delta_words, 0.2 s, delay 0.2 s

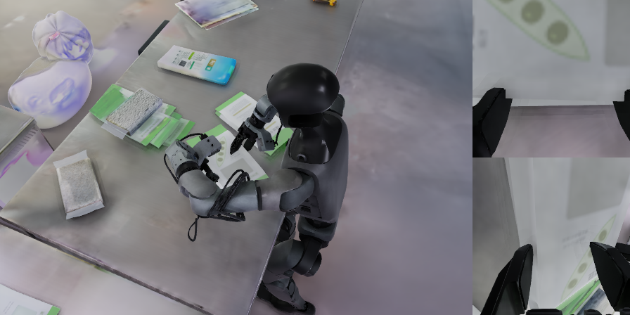R 8 868 656, -48 81 -34, -66 -59 -46, 50. L -80 884 594, 43 87 25, 55 -3 -83, 81. Camera 950, 0 81 59, 100 0 0

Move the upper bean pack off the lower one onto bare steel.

R left 24 up 25 near 29 tipnear 4 ccw 4 tipleft 6 close 3 L right 13 up 16 near 7 tipaway 5 tipright 4 open 1
